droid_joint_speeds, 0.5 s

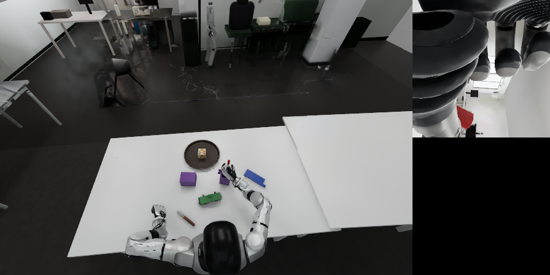R joints -70 -41 127 31 -62 58 -19, 457 -114 144, 97 -24 -4, -25 -97 -6, 37, tips -8 -76 132, -9 -126 132, 4 -79 86, 19 -84 84, 33 -87 74. L joints -52 93 -117 -38 27 64 7, 220 322 43, 4 50 -87, 100 -7 0, 37, tips -14 71 136, -15 122 135, -1 79 85, 14 83 83, 28 83 77. Camera -73 42 1062, 64 -2 -77, -6 -100 -2

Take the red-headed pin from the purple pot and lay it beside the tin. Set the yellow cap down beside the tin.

[0.12, 0.19, -0.17, 0.55, 0.22, -0.26, -0.37, 0.54, 0.000, 0.000, 0.000, 0.000, 0.000, 0.000, 0.000, 0.000, 0.000, 0.000, 0.000, 0.000, 0.000, 0.000, 0.000, 0.15, -0.12, 0.08, 0.23, -0.17, -0.07, 0.21, 0.56, 0.000, 0.000, 0.000, 0.000, 0.000, 0.000, 0.000, 0.000, 0.000, 0.000, 0.000, 0.000, 0.000, 0.000, 0.000]
